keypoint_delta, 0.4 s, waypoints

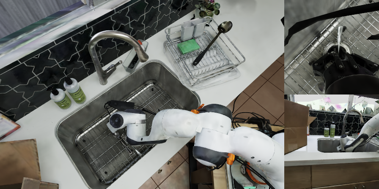R -93 1131 412, 6 92 39, 99 0 -14, 26. Camera 1151, 1 89 46, 100 -1 0

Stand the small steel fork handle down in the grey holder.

R501498500525500495474500502
